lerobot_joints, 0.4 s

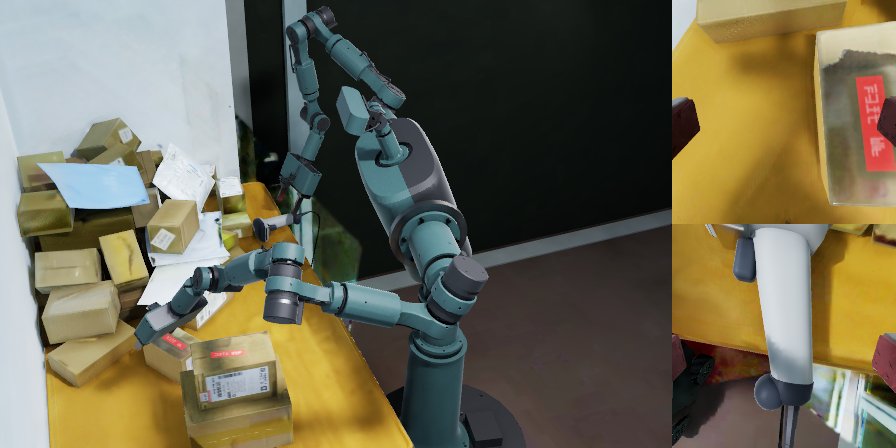R joints 57 43 51 115 -81 -39 1, 409 -535 82, 42 18 -89, 39 -92 0, 86. L joints -47 86 51 -82 -102 21 -27, 775 107 156, 47 -32 -82, -72 -68 -15, 86. Base. Head 0 72. Camera 542 1433 1350, -12 -82 -56, -99 14 0
{"right_j1.pos": 57.2, "right_j2.pos": 43.3, "right_j3.pos": 50.9, "right_j4.pos": 114.8, "right_j5.pos": -80.9, "right_j6.pos": -39.1, "right_j7.pos": 1.0, "right_grip.pos": 100, "left_j1.pos": -47.2, "left_j2.pos": 86.2, "left_j3.pos": 50.7, "left_j4.pos": -81.6, "left_j5.pos": -101.7, "left_j6.pos": 20.5, "left_j7.pos": -26.6, "left_grip.pos": 100, "forward.pos": 0.0, "left.pos": 0.0, "turn_left.pos": 0.0, "pan.pos": 0.1, "tilt.pos": 72.1}

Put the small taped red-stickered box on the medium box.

{"right_j1.pos": 57.2, "right_j2.pos": 43.3, "right_j3.pos": 51.0, "right_j4.pos": 114.8, "right_j5.pos": -80.9, "right_j6.pos": -39.1, "right_j7.pos": 1.0, "right_grip.pos": 100, "left_j1.pos": -41.3, "left_j2.pos": 88.5, "left_j3.pos": 43.7, "left_j4.pos": -77.6, "left_j5.pos": -108.2, "left_j6.pos": 26.7, "left_j7.pos": -25.3, "left_grip.pos": 100, "forward.pos": 0.0, "left.pos": 0.0, "turn_left.pos": 0.0, "pan.pos": 0.0, "tilt.pos": 72.2}
